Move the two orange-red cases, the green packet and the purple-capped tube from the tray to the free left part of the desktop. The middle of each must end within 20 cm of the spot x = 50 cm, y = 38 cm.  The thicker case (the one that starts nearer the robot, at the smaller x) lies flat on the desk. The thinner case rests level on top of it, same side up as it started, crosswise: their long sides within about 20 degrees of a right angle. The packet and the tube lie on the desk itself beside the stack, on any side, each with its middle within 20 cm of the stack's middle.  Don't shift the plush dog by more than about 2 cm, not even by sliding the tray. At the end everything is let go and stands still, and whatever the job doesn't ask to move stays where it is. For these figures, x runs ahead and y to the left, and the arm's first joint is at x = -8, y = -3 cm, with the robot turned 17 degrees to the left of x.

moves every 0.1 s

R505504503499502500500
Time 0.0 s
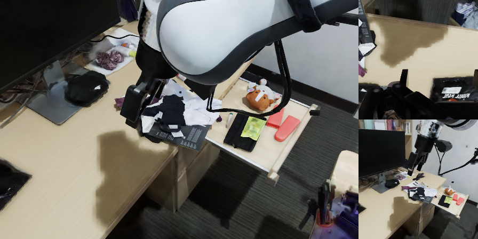C548 R484610350472596503458491410087e596502291

R510508506498504499500
R523519514496511498500
R534529522494517498500
R546540530492523497500
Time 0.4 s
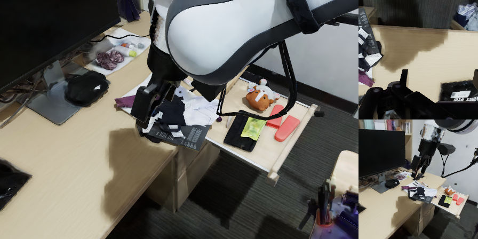C548 R491615354475597502449489415087e595502292

R552546536491527496500
R555550538491530496500
R555551539491531496500
R554552538492531496500
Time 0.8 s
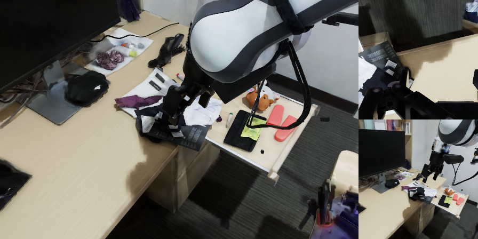C548 R508630365481598499426485434087e592502296

R554552538492531495500
R555552538493531495500
R555552539493531494500
R556552539494531494500
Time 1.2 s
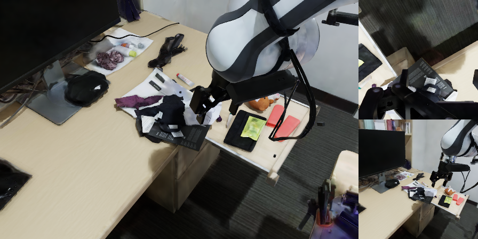C548 R526645376486599496409486460087e585504304

R557551540494531493500
R556551542496531493500
R556551543496531493500
R556552544497531493500
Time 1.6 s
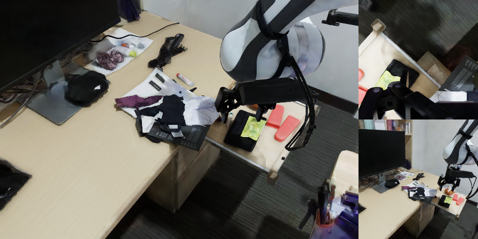C548 R544659386492600494401491490087e577509315

R557553544498531492500
R558554545499531492500
R559555544499531492500
R559555544500531492500
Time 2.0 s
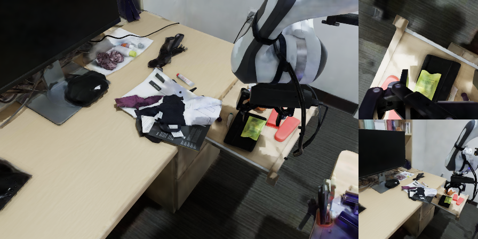C548 R562673397498600494402499521087e570517329

R560556545500531492500
R556554544501529493500
R553553542502528493500
R544546538502524494500
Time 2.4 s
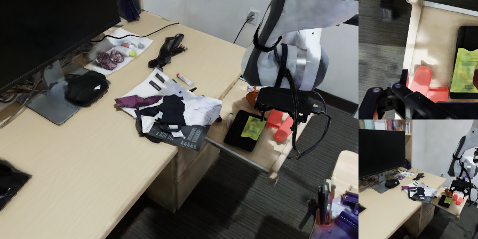C548 R579687407503600494412506547087e566529342

R537540533502520495500
R525529527502515497500
R517521522503511498500
R508512517503507499500
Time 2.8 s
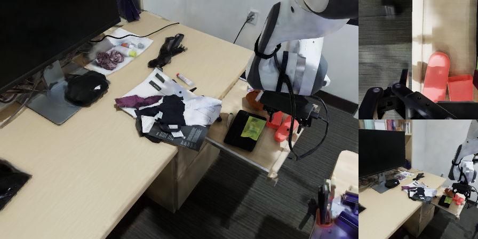C548 R587696412507600494420509559087e565539350

R503505512502505500500
R500502509502503501500
R499500508502503501500
R499500507
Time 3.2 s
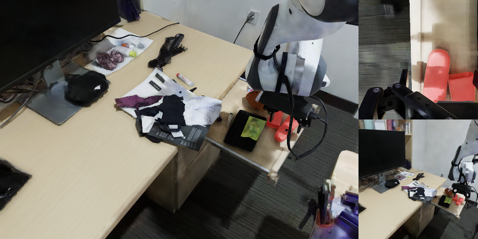C548 R588697413507600494421509561087e565540351

R499500506
R500500505
R500501504
R500501502
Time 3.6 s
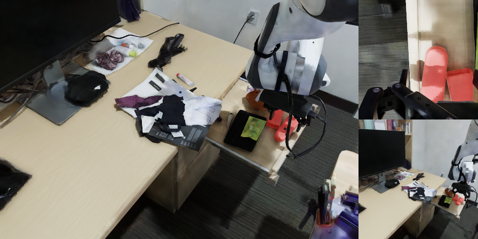C548 R588697415506600496422507562087e565540351

hold
hold
hold
hold
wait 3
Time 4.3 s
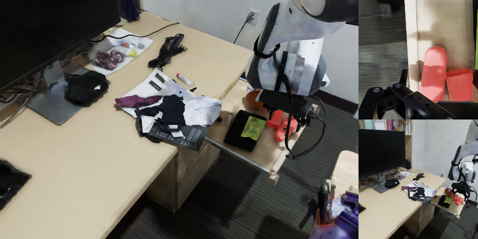C548 R587697415506600496422507562087e565541351

R501505500499501499474
R503510500499502499474
R503519500499502499477
R503526499498502499488
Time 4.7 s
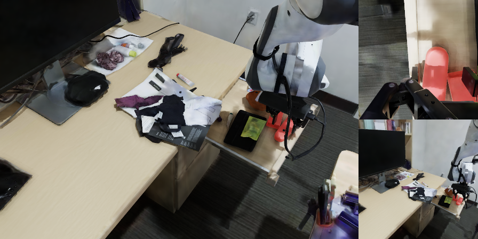C548 R588700415506600495423508564062e565542352

R503527500
R502525501
R502520503
R501516503
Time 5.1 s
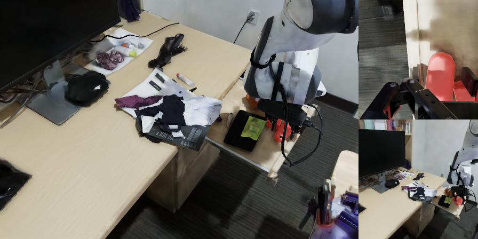C548 R588706414507600494424510564061e565547355

R500510503
R500505503
R500502502
hold
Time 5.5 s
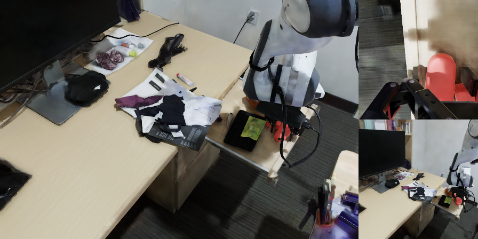C548 R588709415507600494424510564061e565550356

hold
hold
hold
R500499500500500500460
R500499500500500500460
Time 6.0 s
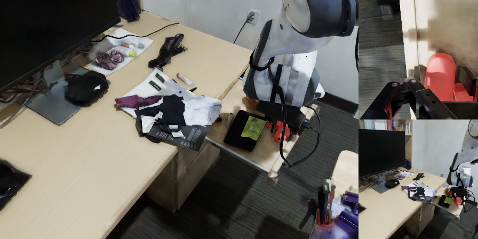C548 R588709415507600494424509565052e565550356

R500499500500500500460
R500499500500500500460
R500499500500500500461
R500499500500500500461
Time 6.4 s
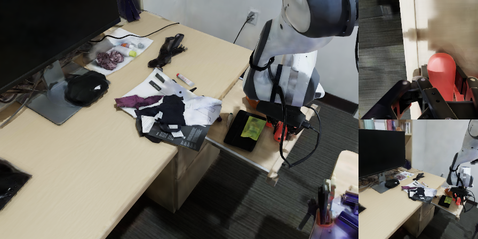C548 R588708415507600494424509565039e565550356

R500491500500500500461
R500483500
R494469496
R488456490
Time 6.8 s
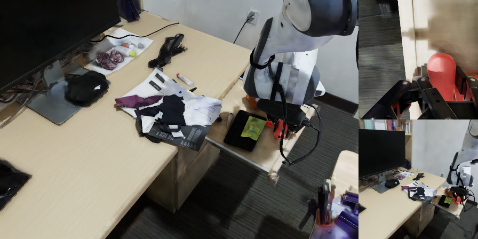C548 R588706417507600495424508565039e564548355

R466448476497499499490
R446444462495498499490
R428447452494497499490
R419452445494497499490
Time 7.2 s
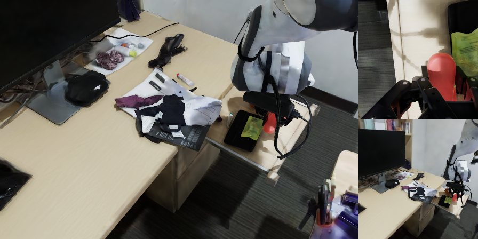C548 R573694411507600494423509563039e558538345

R418458442495497499490
R421462442495497499490
R424464444495496500490
R426466446495496500490
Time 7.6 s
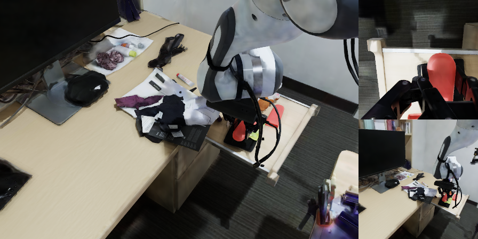C548 R545685397507599492420510559039e551530330

R427468448496496500490
R427469448496496500490
R426473448497495499490
R425477448497495499490
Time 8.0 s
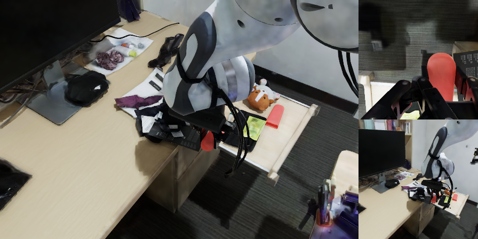C548 R520678383505599490417509555039e548525319

R424482450497495498490
R422486452498495498490
R422490455499496498490
R421493456500496498490
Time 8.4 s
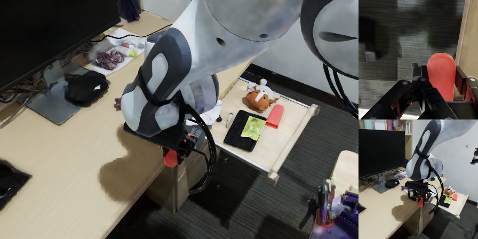C548 R495674367503599490414508551039e544524310

R422497458500496497490
R422501459501495496490
R421503460502495496490
R420505461502496496490
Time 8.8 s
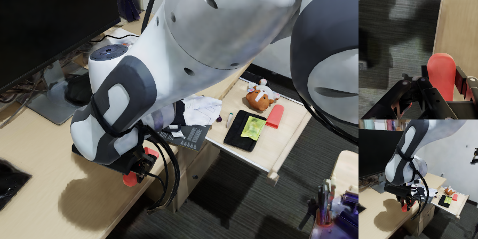C548 R470672352502599490412506547039e538528304

R419506460503496496490
R419506461504497496490
R422509464505497496490
R424511466505498496490
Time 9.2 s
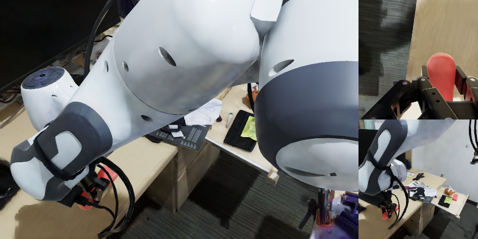C548 R448672339501600492410505544039e531535298

R436517473505498495490
R446522480504499494490
R464532490504499494490
R477540497504500495490
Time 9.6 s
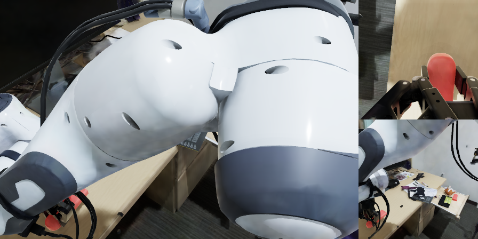C548 R430677329502600494410505543039e523548295

R489540503503500495490
R496535504503500496490
R498525504502500497490
R498517503
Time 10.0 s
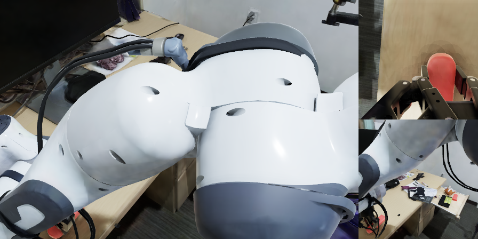C548 R429688329505600496410506542039e519557295

R497509503
R497504502
R498501502
hold
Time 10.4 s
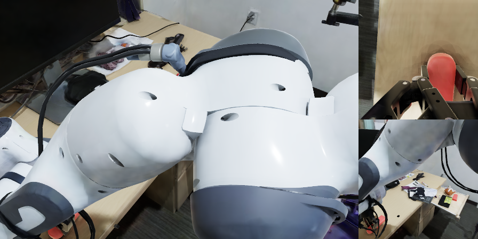C548 R428689330505600496410506543039e518558295

hold
hold
hold
hold
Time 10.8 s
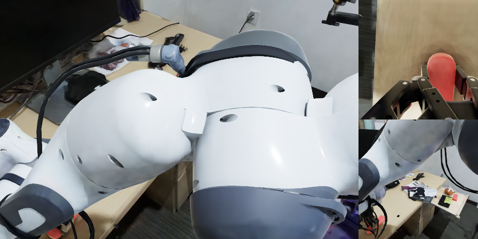C548 R428689330505600497410506543039e518559295

hold
hold
hold
hold
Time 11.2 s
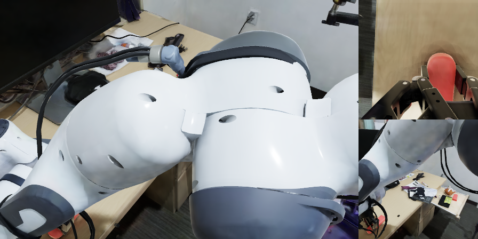C548 R428689330505600497410506543039e518559295

hold
hold
hold
R500499499500500500523
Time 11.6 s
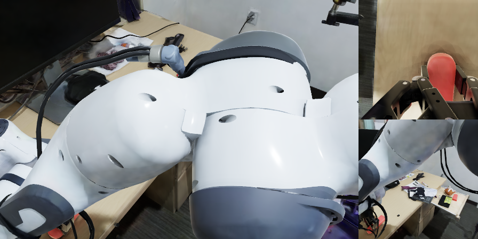C548 R428689330506600497410507543039e518559295

R500499499500500500523
R500492500500500500523
R500484500500500500516
R503471502500500500506
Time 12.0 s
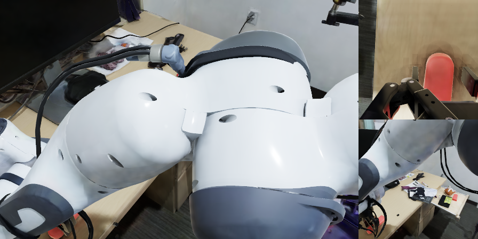C548 R428688330506600497410506543062e519558295

R506459503
R522457512
R539461520501499500500
R564472532
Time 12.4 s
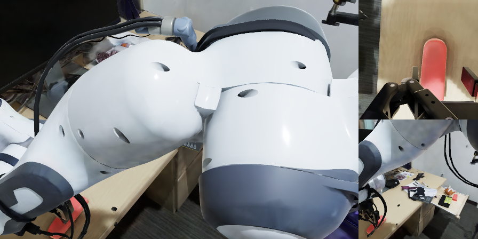C548 R430678334506600498410506543062e521552296

R581481540
R592489545501497500500
R597492546501497500500
R598493545502497500500
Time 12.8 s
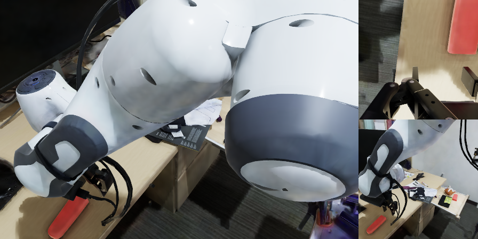C548 R452677351508600499410507543062e528540301

R596493542
R595493541502498501500
R594493541502498501500
R593493541503499501500
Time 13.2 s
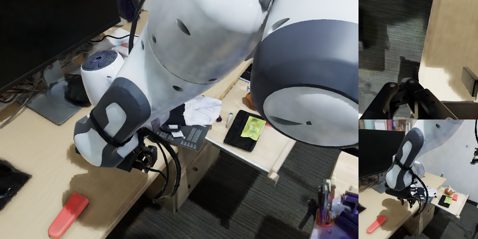C548 R477677367509600501410508543062e534533306

R592494541503499501500
R591494540503499501500
R591494540504498501500
R591494540504498501500
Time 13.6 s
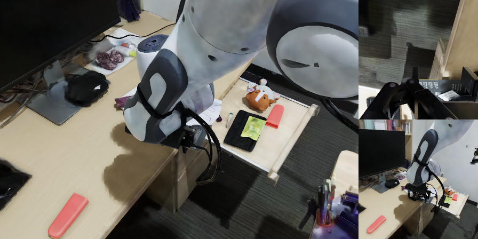C548 R499678381510599503410508544062e540529312

R590494539505499501500
R590496539505499501500
R589497539505499500500
R588502540505499499500
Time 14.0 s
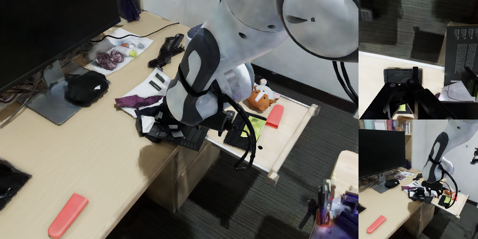C548 R525678396511599507411507545062e546527320

R586507541506499499500
R584514542506499498500
R583522544506498497500
R581529545506498497500
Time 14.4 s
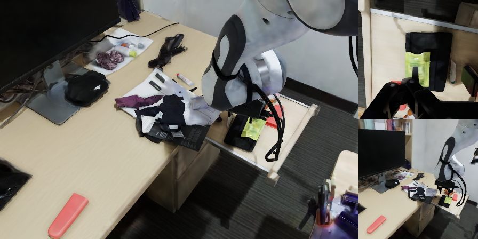C548 R552682411513598511411507546062e553530332

R579534547507498497500
R575535548507498497500
R572535548507498498500
R560531542506498499500
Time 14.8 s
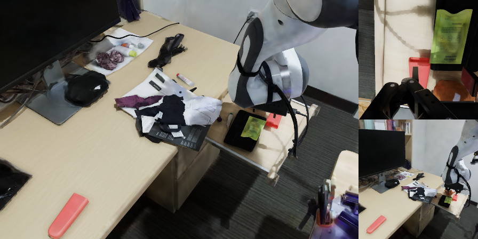C548 R574691425516597516411507545062e559538346

R551527537506498500500
R536519528505497500500
R524513521504497500500
R512507513503498500500
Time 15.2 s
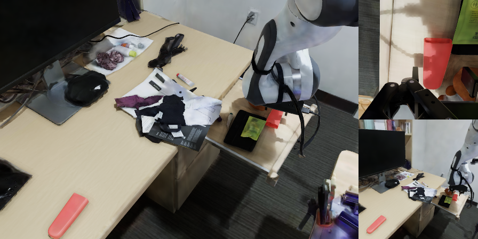C548 R585697432515597518411505545062e567545354

R505502508503498499500
R503500504503498499500
R503499502503498499500
R505499502503498499500
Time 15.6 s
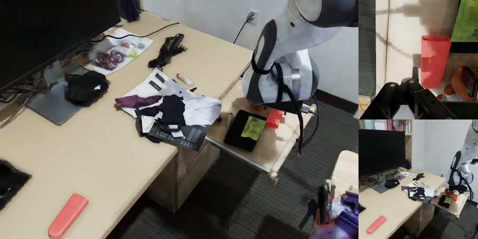C548 R585697434514597519411504545062e567546355

R506499502503498499500
R506499500
R505500498
R504499497
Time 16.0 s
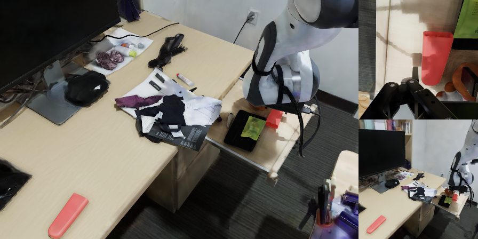C548 R586698435515597521410504543062e567546355

R502499497
R500499498
R499498499
R498498499
R498498499
R498498499
R499498500
R499498500
R500498500
R500498500
hold
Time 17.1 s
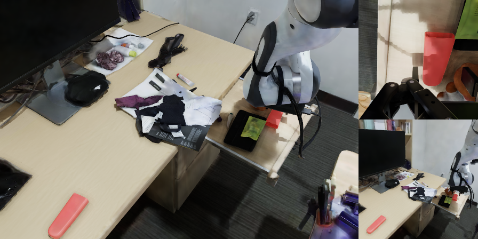C548 R586697434515596522410504543062e567546355

hold
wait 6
R501505499500502501500
R502511498501504502500
R504519498501505503500
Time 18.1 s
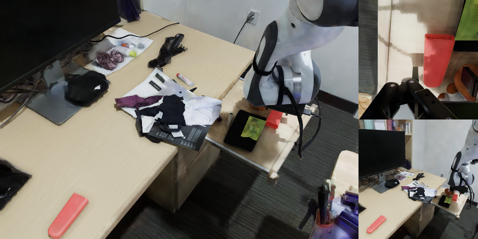C548 R586698433514597521411503545062e568546356

R505526500502505503500
R505529502502504501500
R505530504502502500500
R502528506
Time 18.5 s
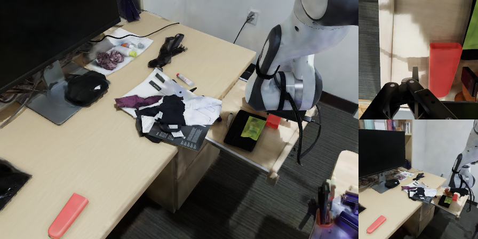C548 R588703431512597520412501548062e571548358

R500526509
R500520510
R501515510
R502512510
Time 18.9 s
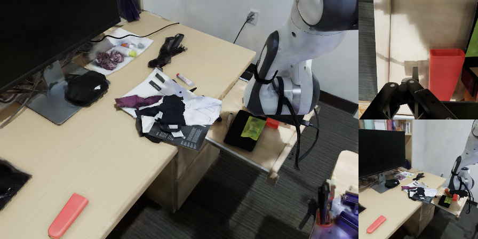C548 R587706431512597520412501548062e571551360

R502510509
R502509509
R501509508
R501509507
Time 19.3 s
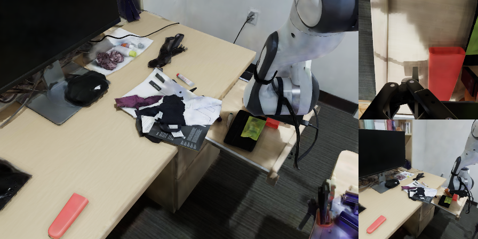C548 R587707433512597521412500548062e571553360

R501508505
R501505503
hold
hold
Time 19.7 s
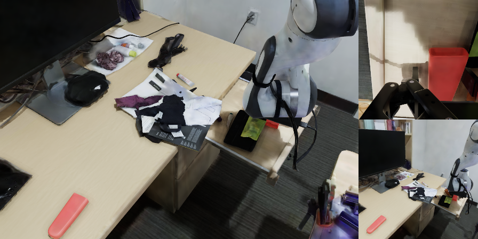C548 R588710434513597522412501548062e571555361

R499497499
R499496499
R500497498
R500497498
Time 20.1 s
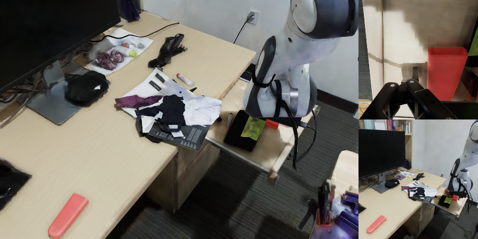C548 R588709434513597522412500548062e571555361

R500497498
R500497498
R500497498
R500497498
R500497498
R500498497
R500499497
R500499497
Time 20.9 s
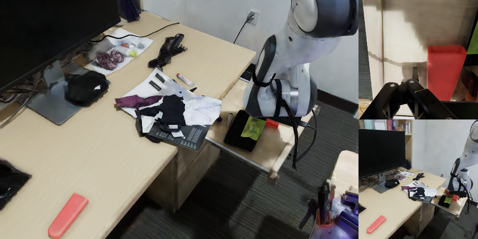C548 R588709434513597522412500548062e571555361

R500500498
hold
hold
R500500499500500500460
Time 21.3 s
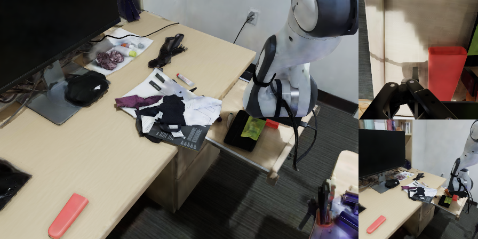C548 R588709434513597522412500548062e571554361

R500500500500500500460
R500500500500500500460
R500500500500500500460
R500500500500500500460
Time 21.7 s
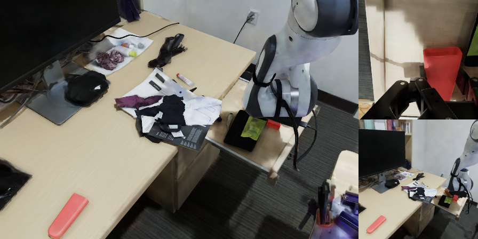C548 R588709433513597522412500548043e571554361

R500500500500500500460
R503492498500500500460
R506485496
R506472491500499500490
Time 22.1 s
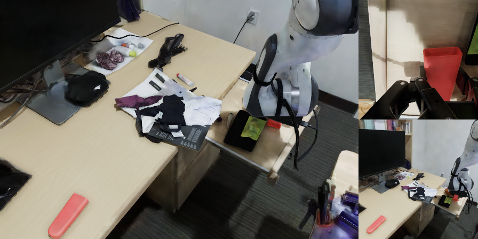C548 R588707433513597522413500549043e571552360

R505461486500497500490
R486453476498491500490
R468449468497486500490
R445451459496481500490
